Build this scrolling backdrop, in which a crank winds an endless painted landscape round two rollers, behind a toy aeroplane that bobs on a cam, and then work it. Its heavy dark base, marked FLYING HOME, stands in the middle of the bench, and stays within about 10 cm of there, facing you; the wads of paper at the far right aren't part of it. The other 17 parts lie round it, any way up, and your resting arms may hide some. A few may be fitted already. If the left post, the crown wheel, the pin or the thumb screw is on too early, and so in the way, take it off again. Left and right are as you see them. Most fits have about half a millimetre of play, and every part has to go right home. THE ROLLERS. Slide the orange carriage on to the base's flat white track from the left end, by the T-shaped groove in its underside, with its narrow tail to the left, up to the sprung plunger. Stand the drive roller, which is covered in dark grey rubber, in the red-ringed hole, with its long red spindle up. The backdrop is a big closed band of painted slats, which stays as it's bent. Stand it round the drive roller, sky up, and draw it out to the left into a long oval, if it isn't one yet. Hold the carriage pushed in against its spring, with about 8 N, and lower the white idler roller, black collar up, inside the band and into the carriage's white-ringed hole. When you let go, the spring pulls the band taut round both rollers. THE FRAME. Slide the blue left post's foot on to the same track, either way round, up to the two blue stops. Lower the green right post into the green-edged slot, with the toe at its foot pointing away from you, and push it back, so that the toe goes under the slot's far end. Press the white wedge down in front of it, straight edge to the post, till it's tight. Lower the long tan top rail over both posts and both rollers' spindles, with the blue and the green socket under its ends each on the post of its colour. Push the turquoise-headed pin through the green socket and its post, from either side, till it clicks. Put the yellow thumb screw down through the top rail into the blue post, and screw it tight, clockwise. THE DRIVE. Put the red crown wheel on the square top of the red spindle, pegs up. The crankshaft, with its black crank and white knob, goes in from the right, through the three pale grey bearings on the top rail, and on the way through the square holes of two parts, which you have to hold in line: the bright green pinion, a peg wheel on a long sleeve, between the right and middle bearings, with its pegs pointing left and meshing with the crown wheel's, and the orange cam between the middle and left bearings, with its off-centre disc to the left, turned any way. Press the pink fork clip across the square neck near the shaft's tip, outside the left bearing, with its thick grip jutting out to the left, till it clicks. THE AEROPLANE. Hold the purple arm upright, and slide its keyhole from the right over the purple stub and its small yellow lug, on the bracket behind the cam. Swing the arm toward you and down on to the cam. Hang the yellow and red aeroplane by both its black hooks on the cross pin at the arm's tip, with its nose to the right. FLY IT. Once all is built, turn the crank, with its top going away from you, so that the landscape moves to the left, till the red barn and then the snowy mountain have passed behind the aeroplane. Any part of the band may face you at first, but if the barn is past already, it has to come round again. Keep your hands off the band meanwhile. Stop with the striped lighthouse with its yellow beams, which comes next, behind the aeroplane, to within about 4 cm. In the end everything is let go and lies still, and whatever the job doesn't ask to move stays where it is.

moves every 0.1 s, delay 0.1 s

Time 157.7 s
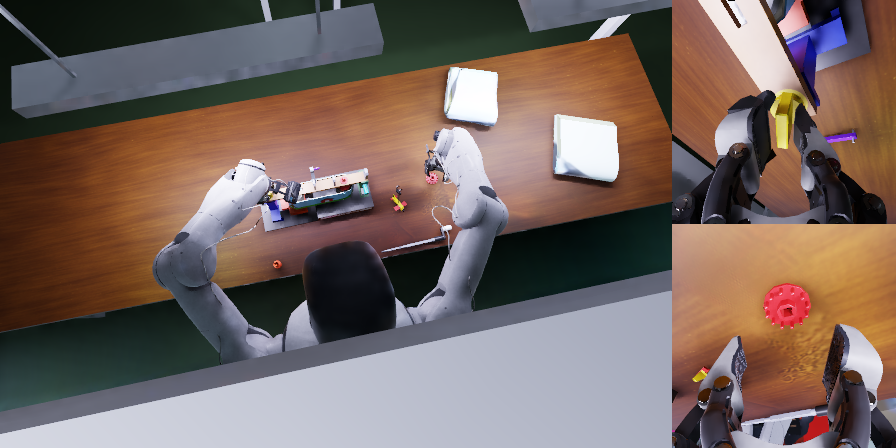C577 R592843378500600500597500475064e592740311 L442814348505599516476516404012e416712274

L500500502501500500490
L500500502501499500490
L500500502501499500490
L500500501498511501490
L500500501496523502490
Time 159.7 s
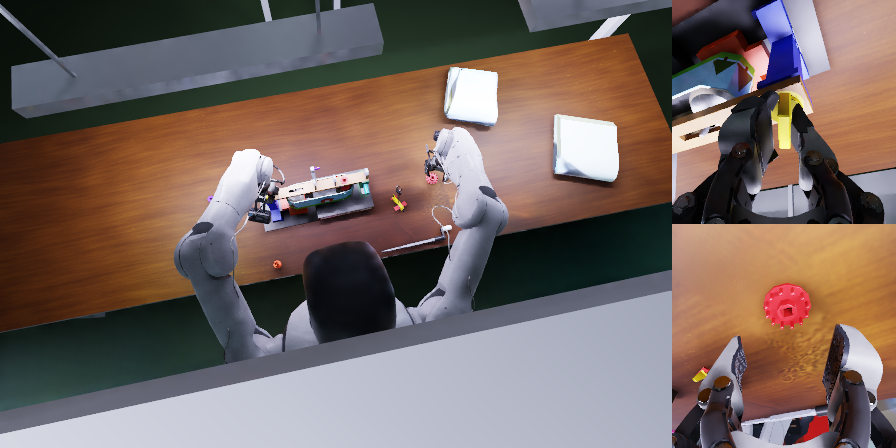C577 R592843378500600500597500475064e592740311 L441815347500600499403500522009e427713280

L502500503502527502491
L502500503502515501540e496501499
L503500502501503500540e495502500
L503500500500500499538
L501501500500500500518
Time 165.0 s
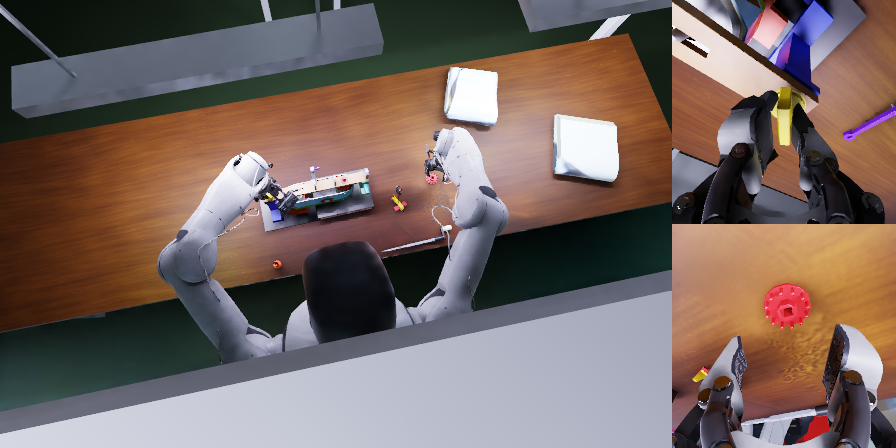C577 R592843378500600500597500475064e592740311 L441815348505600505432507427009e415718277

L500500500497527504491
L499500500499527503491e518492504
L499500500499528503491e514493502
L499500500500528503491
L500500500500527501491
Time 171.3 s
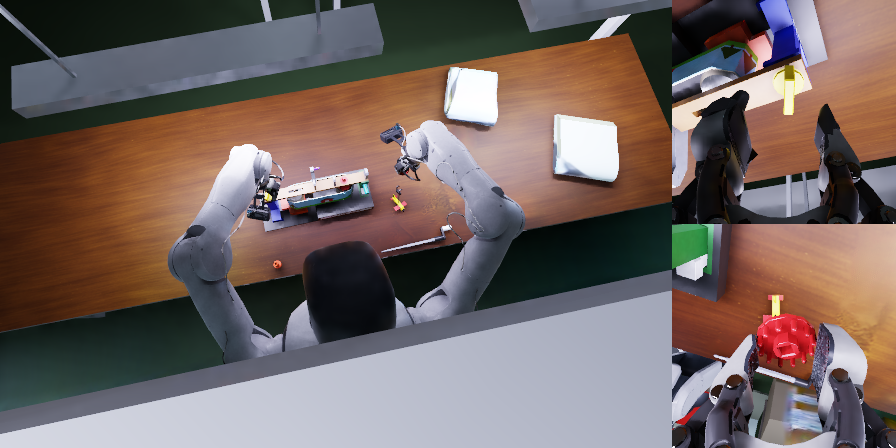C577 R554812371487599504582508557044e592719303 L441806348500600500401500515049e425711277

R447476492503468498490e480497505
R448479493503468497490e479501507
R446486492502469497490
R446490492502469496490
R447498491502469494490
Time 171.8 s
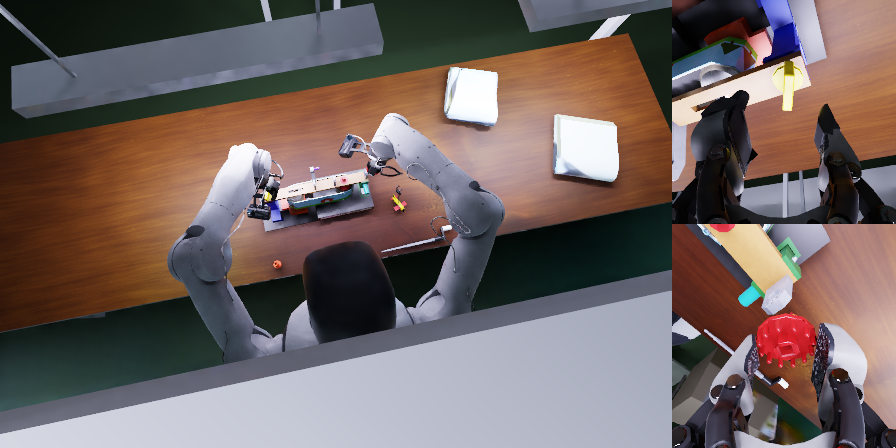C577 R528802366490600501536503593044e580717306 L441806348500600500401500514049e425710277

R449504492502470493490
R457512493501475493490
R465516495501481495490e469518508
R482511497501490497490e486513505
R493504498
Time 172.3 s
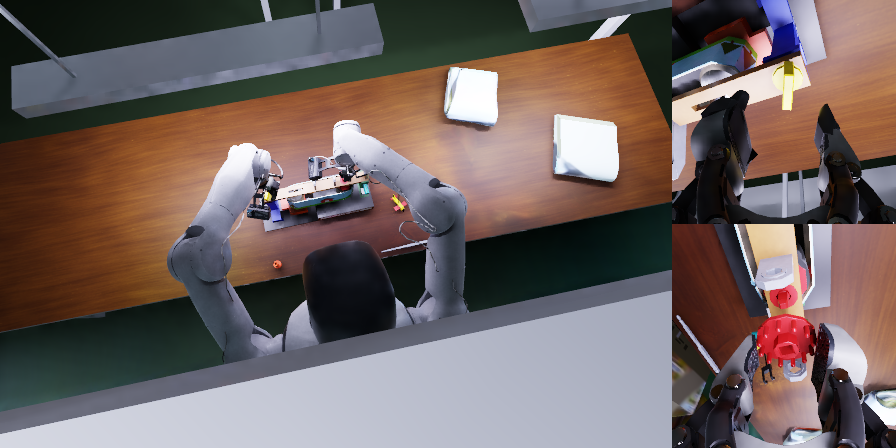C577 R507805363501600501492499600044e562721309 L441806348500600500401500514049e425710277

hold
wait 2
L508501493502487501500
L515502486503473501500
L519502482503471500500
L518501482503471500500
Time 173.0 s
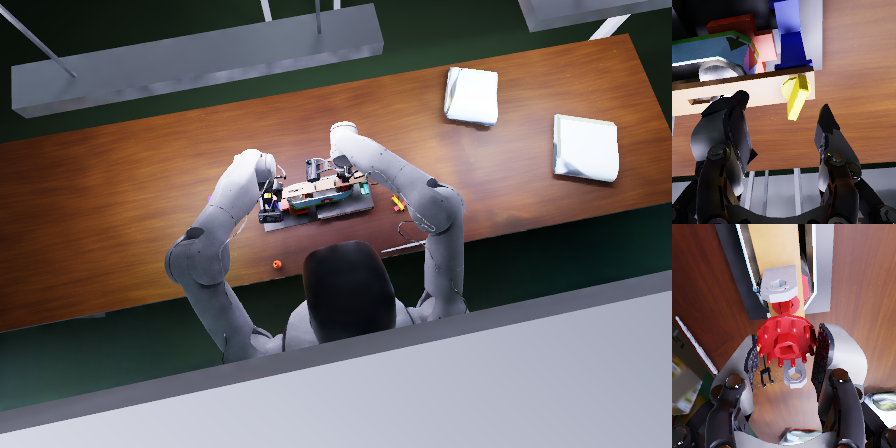C577 R506806363501600501491499600044e561722310 L445806344499600502401499486049e424708275

L519501481502471500506
L520501481503471500506
L521502481503471500506
L523503479502471500500e510490497
L523505478502471500500e534475495
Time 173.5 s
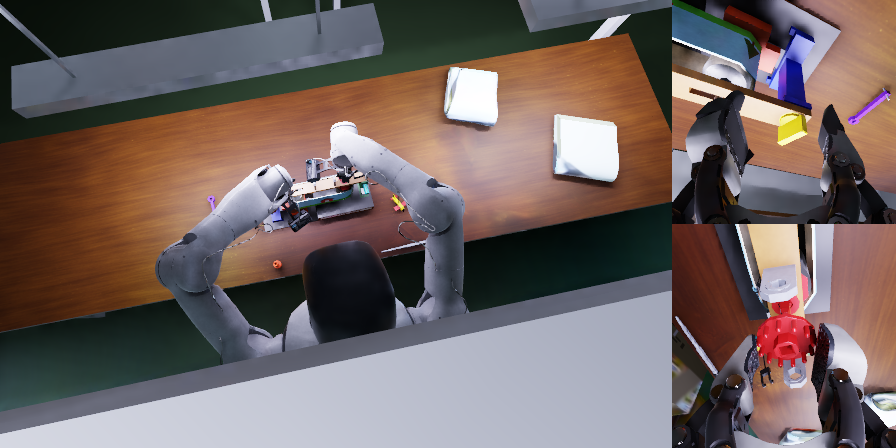C577 R506806363501600501491499600044e561722310 L454807334496600506425501434055e422706272

L520504477503467503500e551467492
L520505473502463505505e561468490
L521507469502460506505e567472488
L524510465502459508506e570479488
L525513463501459509500e567488489
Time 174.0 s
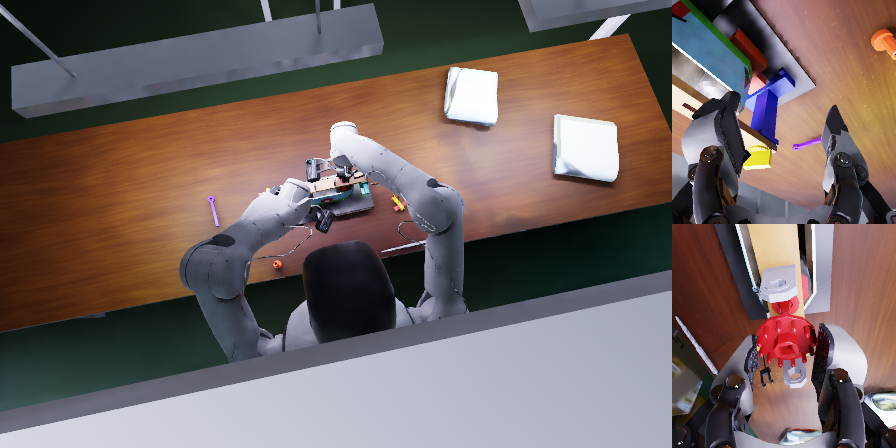C577 R506806363501600501491499600044e561722310 L467809324493600506466503406061e441696269

L529518459500460512500e563499495
L531522457498463514500e554510503
L533529457495469518500e550526514
L532533463493475519500
L525532474493484518500
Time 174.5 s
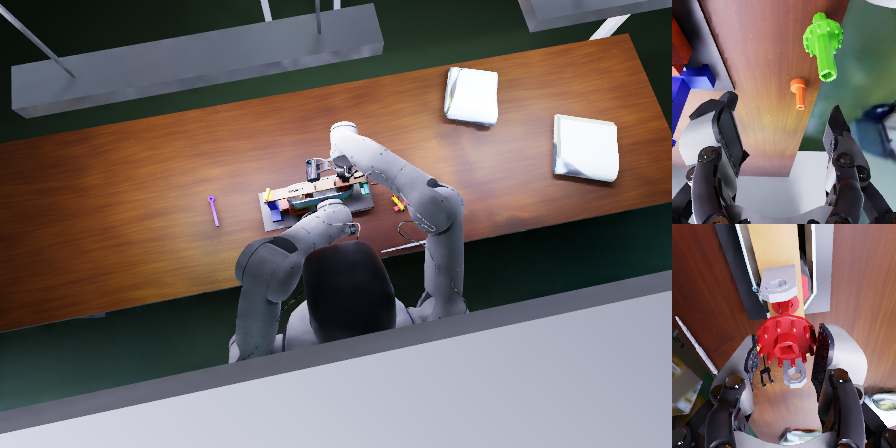C577 R506806363501600501491499600044e561722310 L481820305469595492529501404063e466700271

L517529484492492517500e510556534
L511518491495496508500e496537525
L508509494497499500500
hold
hold
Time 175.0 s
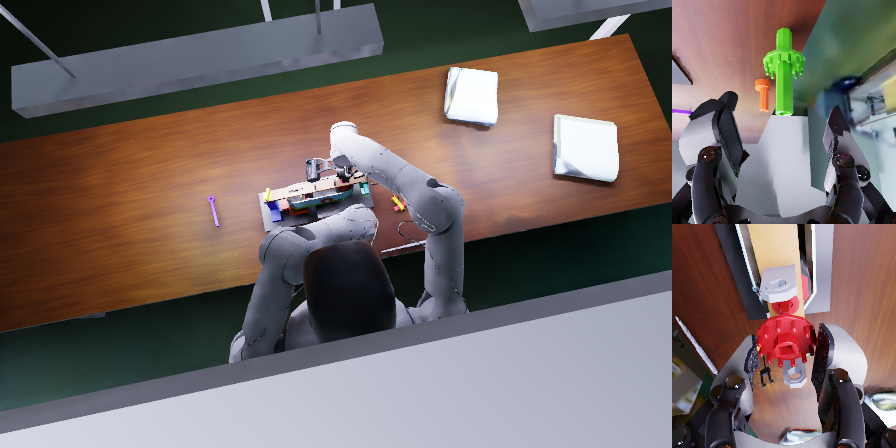C577 R506806363501600501491499600044e561722310 L487828299454587480540500408063e473716280

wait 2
R500507500500504500490
R500514500500507500490
R500512498499504500490
R500511498499503500490
R500511499500504500490
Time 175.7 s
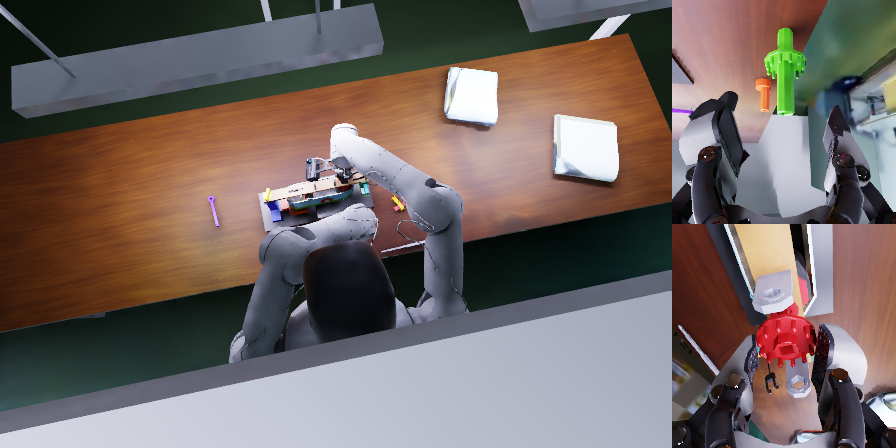C577 R506809363501600502498498600044e561724310 L487828299454587480540500408063e473716280

R501512499500503500490
R501510498
R501509499
R501507499
R501507499
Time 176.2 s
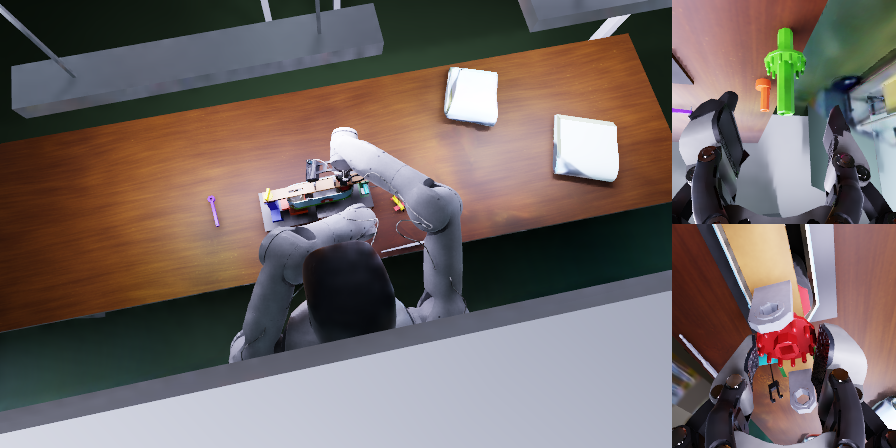C577 R506813363501600502501498600044e560725311 L487828299454587480540500408063e473716280

R500508500
R501508499
R500505499
R500502500
hold
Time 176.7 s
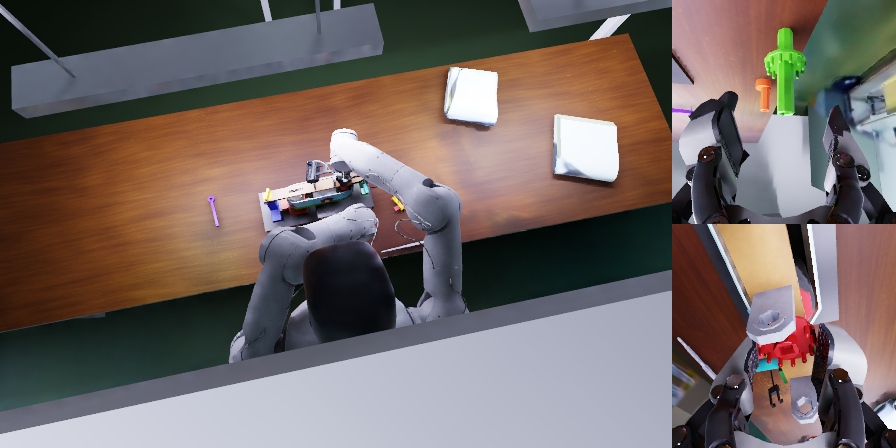C577 R506815363501600502501498600044e560726311 L487828299454587480540500408063e473716280

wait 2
R500503500
R500505500
R500506500
R500506500499500500490
R500504500
R500502500
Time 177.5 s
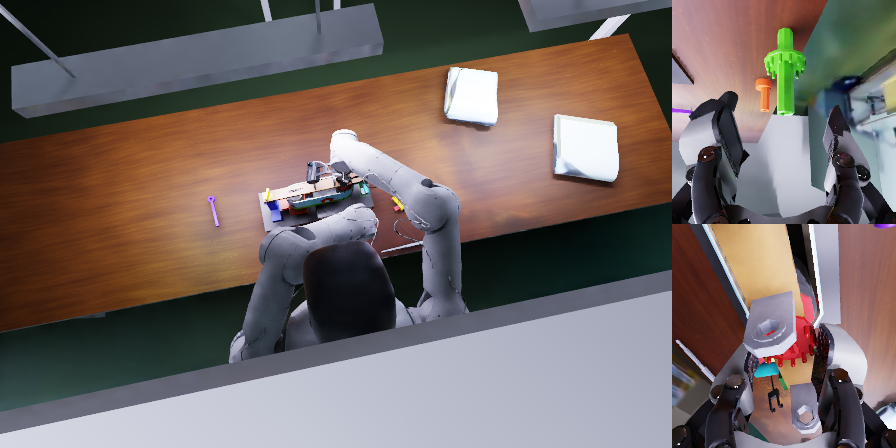C577 R506817363501600501501499600044e560727312 L487828299454587480540500408063e473717280

hold
hold
L494513497499500502500
L487526493498501504500
L487524493498501503500e489523514
L488524493498500503500e485525515
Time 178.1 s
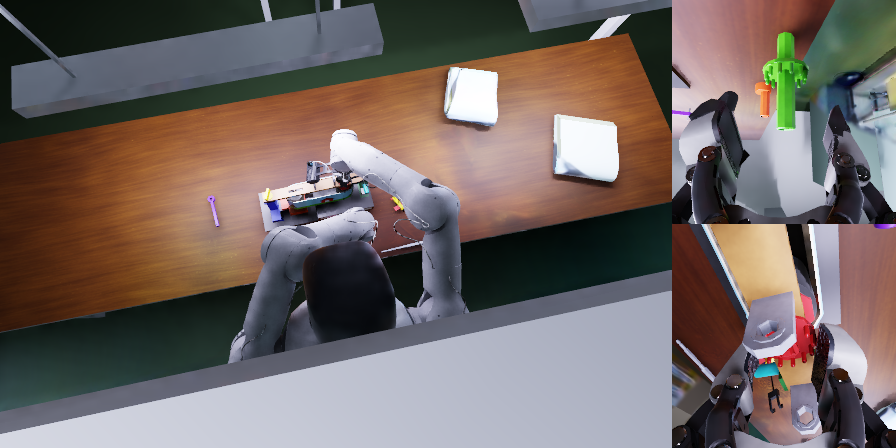C577 R506817363501600501501499600044e560727312 L484834298451585480539501408063e473721282

L486528492498500503500
L491520492
L490515495e484517509
L489517496e478519511
L493513492
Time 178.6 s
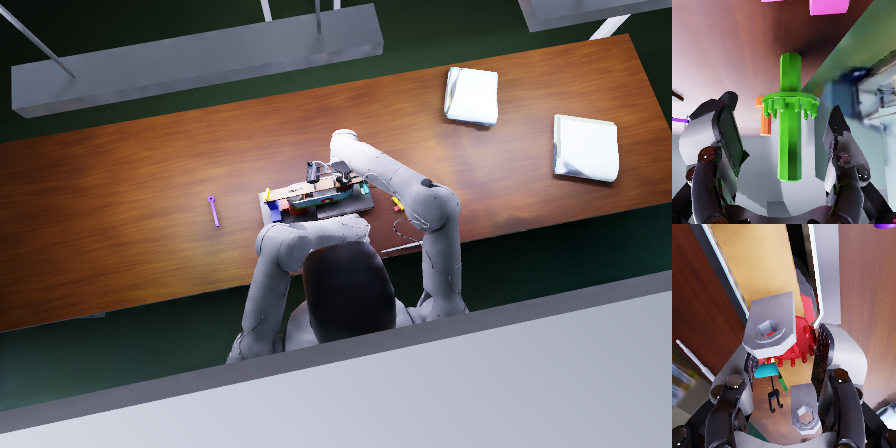C577 R506817363501600501501499600044e560727312 L478845296447583480538502407063e468730288

L499504495498500499465
L500500499499500500465
L499500500500500500477
L499501500500499500483
L500500500500500500483
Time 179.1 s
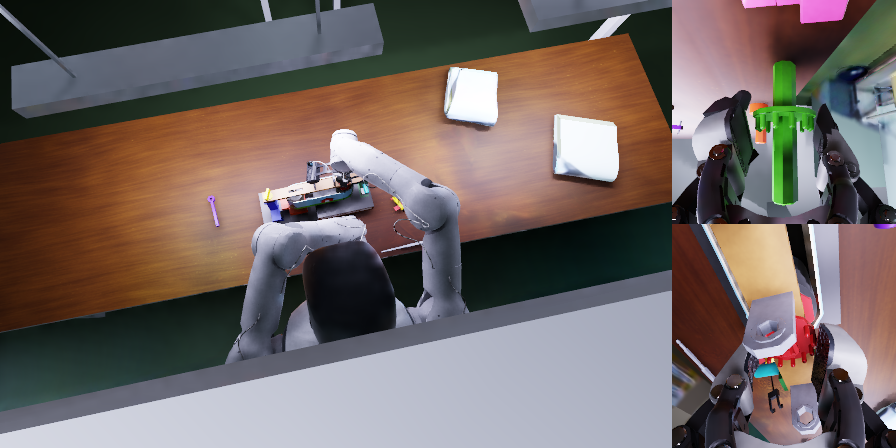C577 R506817363501600501501499600044e560727312 L477847295447582478538500407046e465733289

L500500500500500500483
L499491500
L500483500
L500478501e486489500
L500478500e485490500
L501487500
L501496500
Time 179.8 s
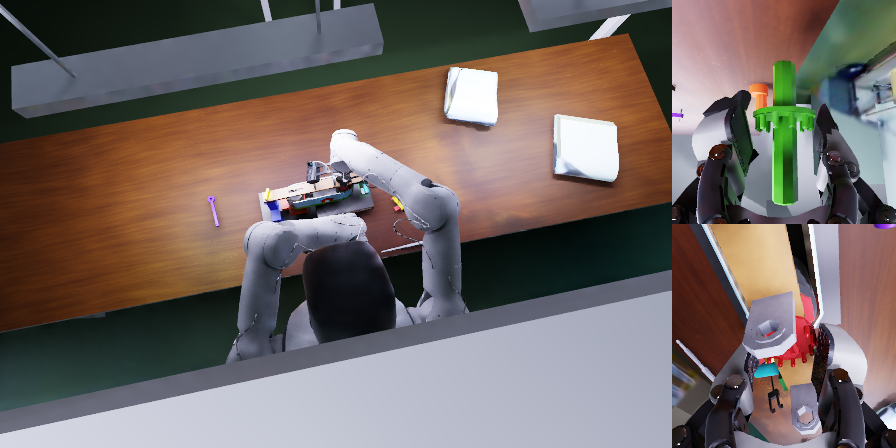C577 R506817363501600501501499600044e560727312 L477839295448582478538500408046e461729289

hold
hold
R500501500500500499522
R500501500500500499522
R500501499500500500515
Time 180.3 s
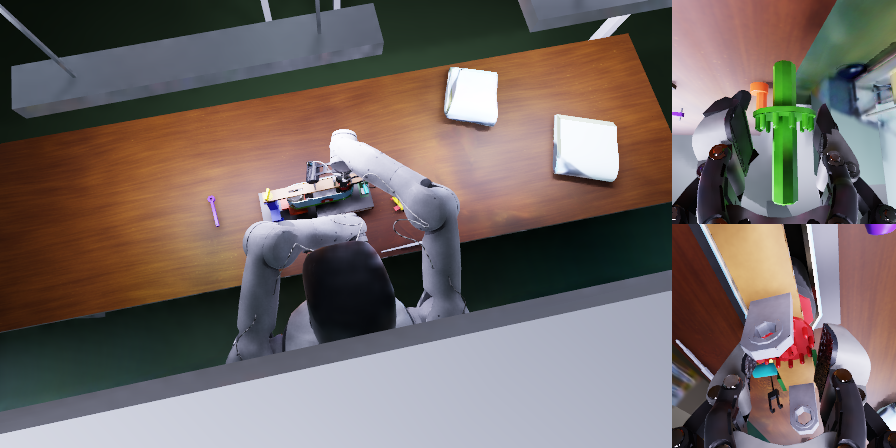C577 R506818363501600501501499600056e559728312 L477838295448582478538500408046e461729289

hold
hold
hold
hold
R500486501
R500472500
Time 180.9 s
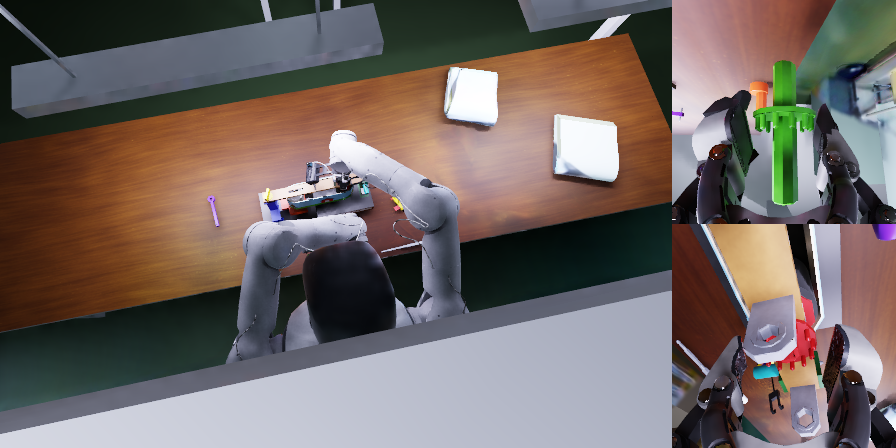C577 R506818363501600501501499600064e559728312 L477838295448582478538500408046e461729289

R498465501
R498464501
R515479481497510502500
R532493461493521504500
R545503459490526504492
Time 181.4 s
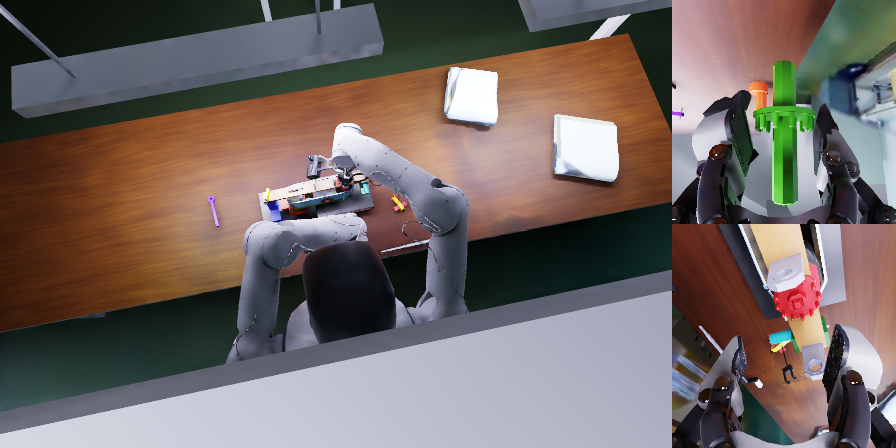C577 R510805357500600498512502599064e566720308 L477838295448582478538500408046e461729289

R547505465491528504492
R545508471491529504492
R542509473491529504500
R541511477492530504495e553510484
R540511479492530503500e553514481
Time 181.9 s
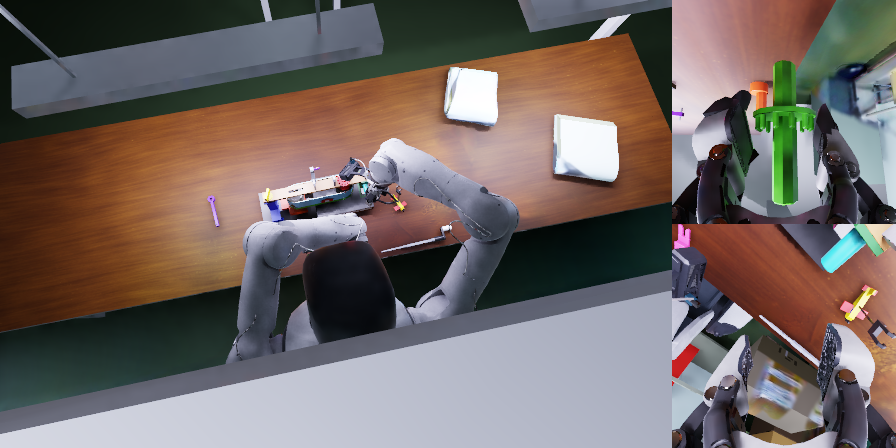C577 R532809341489598485560519578053e592716301 L477838295448582478538500408046e461729289

R539512480492530503500
R538512482493530503500
R538512484492530503495
R537512485492530502495
R536514486492530501493
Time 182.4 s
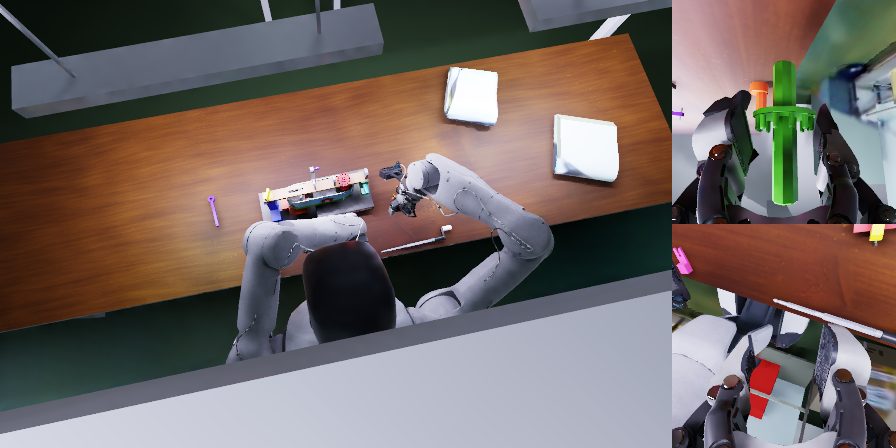C577 R553815332476595482591529530048e615724290 L477838295448582478538500408046e461729289

R535514486492530501495e538532467
R535514486492531501495e536538465
R532515486492530502500
R532515488492530501500
R532515489491530500500
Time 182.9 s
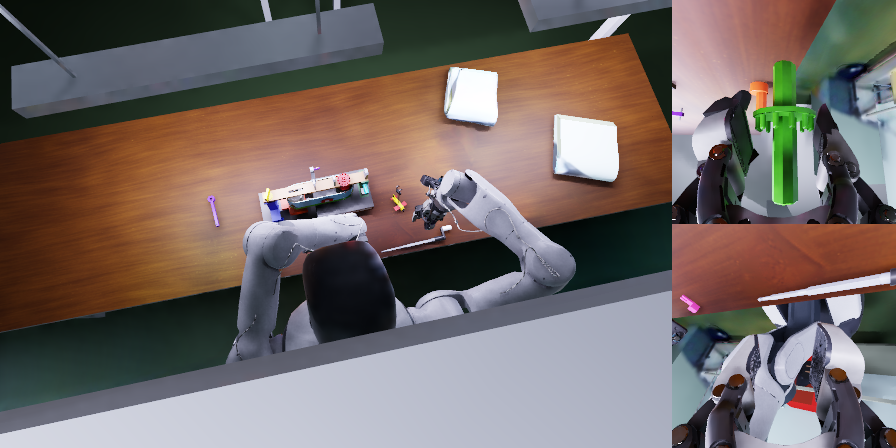C577 R572823325468593483592527473041e632740274 L477838295448582478538500408046e461729289

R529516488490529501500
R527518492490527505500
R511510497496517506500
R509506495498508500500e503490492
R503503494498504496500e502486498
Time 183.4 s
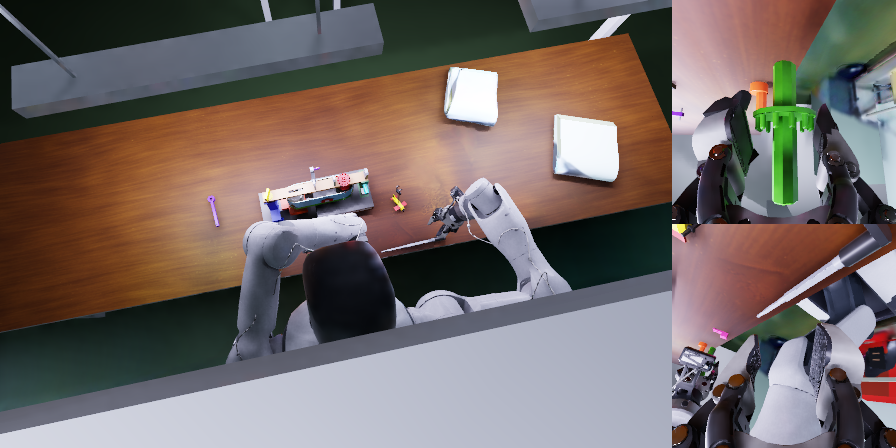C577 R584829322459590486574524437041e638758259 L477838295448582478538500408046e461729289

R514512490494513500500e502481492
R512512490494513499500
R511510491493511496500e500473501
R519514489489518495500e498461507
R525521489485526495500e496457512
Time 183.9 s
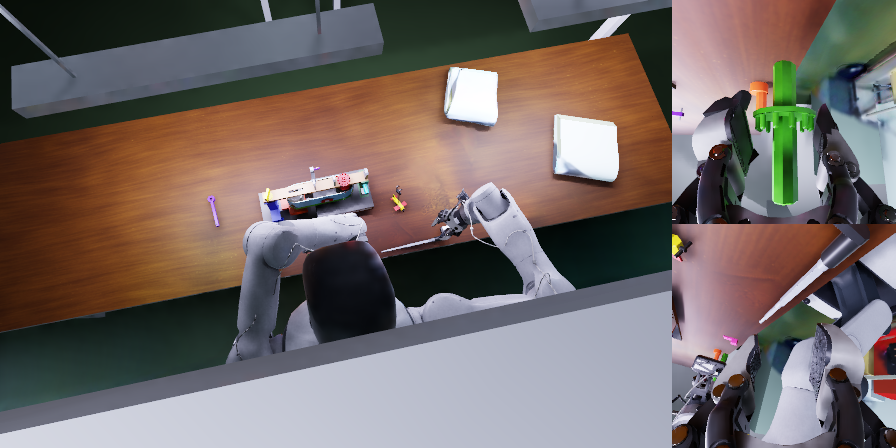C577 R587831321457590488565521427041e638753257 L477838295448582478538500408046e461729289

R533529489480535495500e494457517
R535535494478538495500e491463527
R535540499477539495500e489471535
R526534499481529496500e490481532
R517526499487519496500e492489525
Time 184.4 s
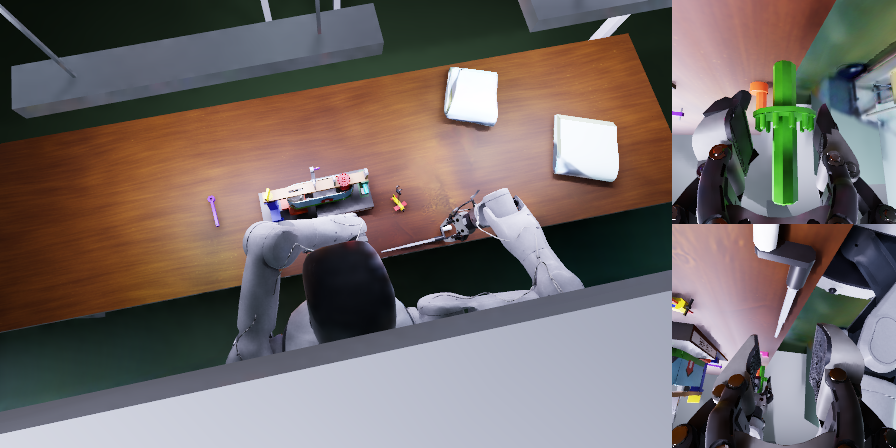C577 R595837320454588489538508408041e637744259 L477838295448582478538500408046e461729289

R509517497492509497500e495496515
R504507496497502499500
hold
hold
hold
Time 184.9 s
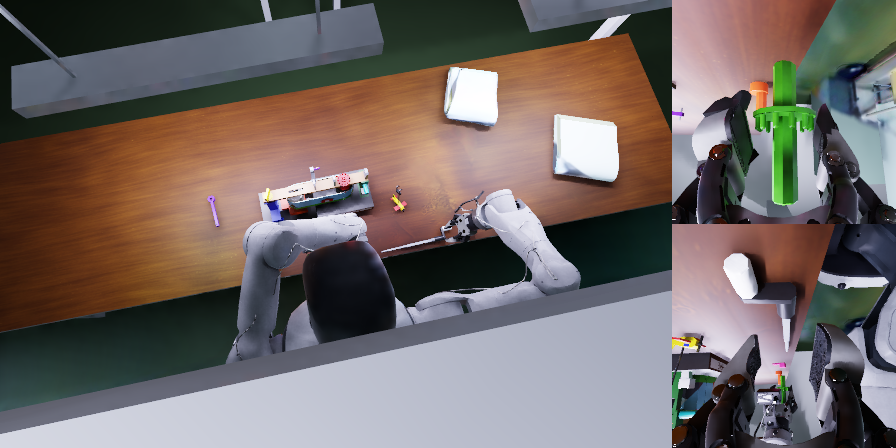C577 R599843319455588486522496403041e636741265 L477838295448582478538500408046e461729289

hold
R493514499500500500494
R488526496500500500494
R488520495
R489515496
R490517498e500516501
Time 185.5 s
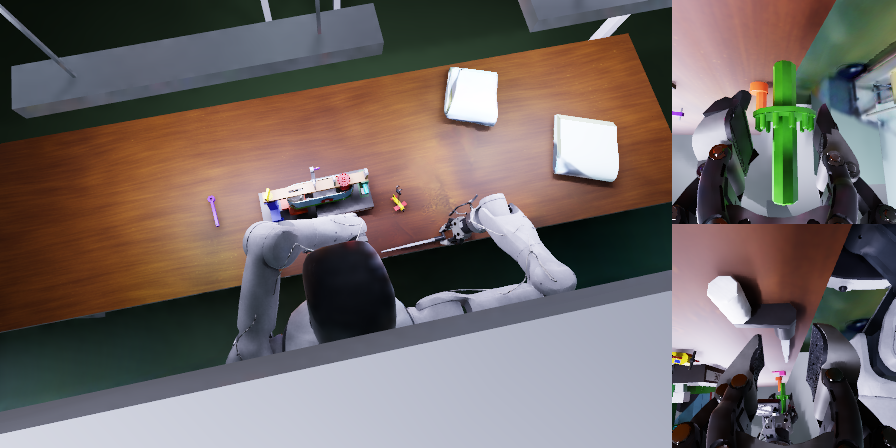C577 R596850318455588486522496403035e637748265 L477838295448582478538500408046e461729289

R492513496e499508503
R497506496499500500472
R500501499499500499472
R499499501500500500485
R499500500500500501490
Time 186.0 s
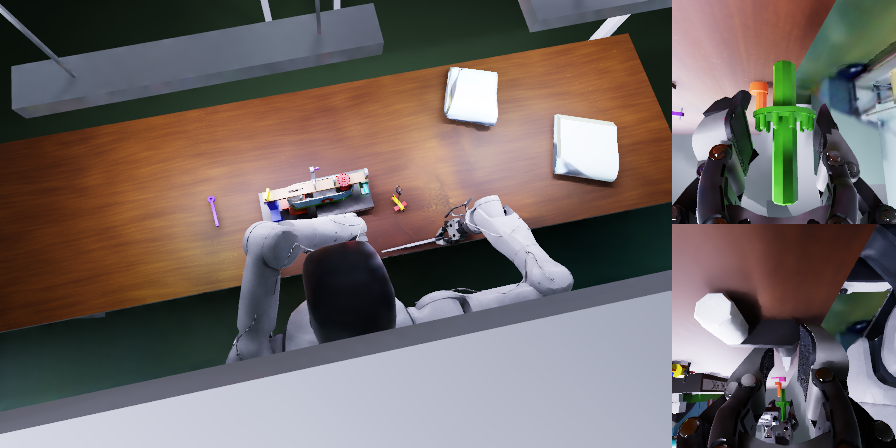C577 R594854318455588486522496403019e636751265 L477838295448582478538500408046e461729289

R499500500500500500490
R500500500500500500490
R499491500
R500483500
R503478500e489456516
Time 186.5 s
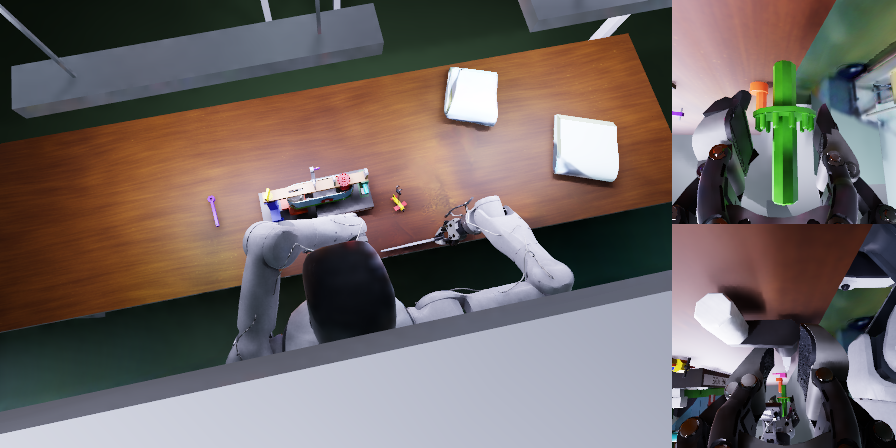C577 R593852318453587486522496402018e636748266 L477838295448582478538500408046e461729289

R503477501e487458515
R505488499499499497490
R503497498
hold
hold
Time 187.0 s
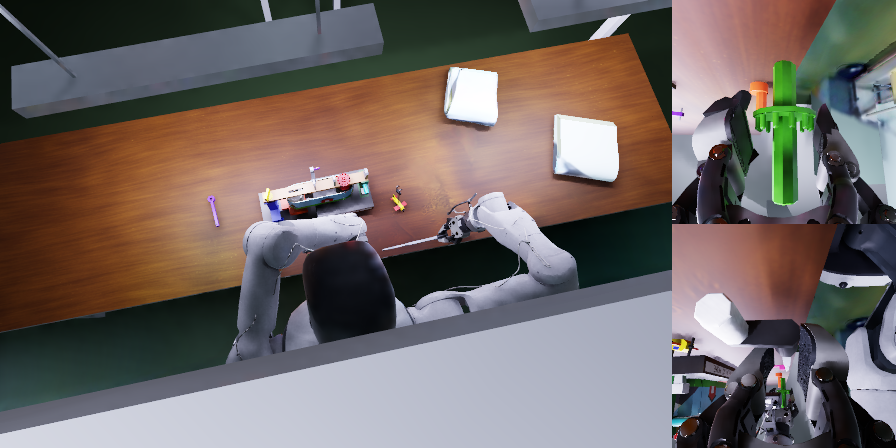C577 R594845318455588486522496403018e632735271 L477838295448582478538500408046e460728289

hold
hold
R503477509503500501490 L511483515503501490490
R507455517506500502490 L523466529505503480490
R507448531513499502490 L529462542508503475490
R504453538517500502490e487465494 L532468543509503474490
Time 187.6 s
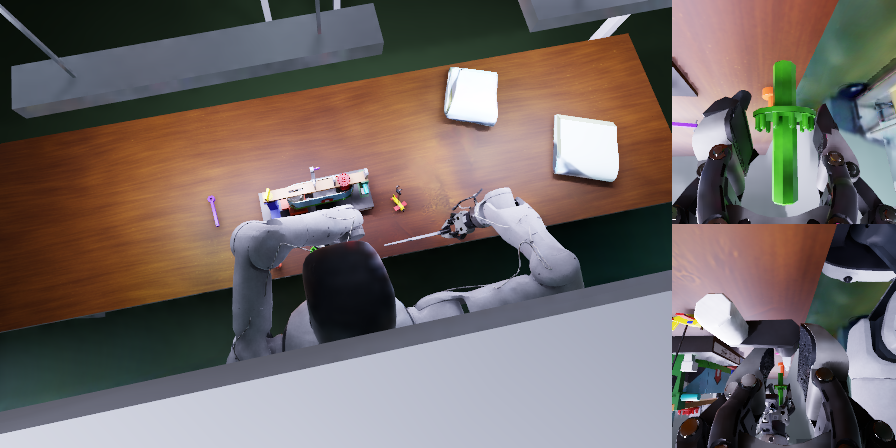C577 R595834322452588491522502403018e631728269 L483830302463592483535497406046e453722287

R497460544521500504490e492477494 L532471544509503473490
R495466547523499504490 L531471544509503472490
R489473550525500506490 L529471546509502472490
R486477553527500507490 L529471547509501473490e466513499
R483482554527500508490 L527473547509501473490e468520501
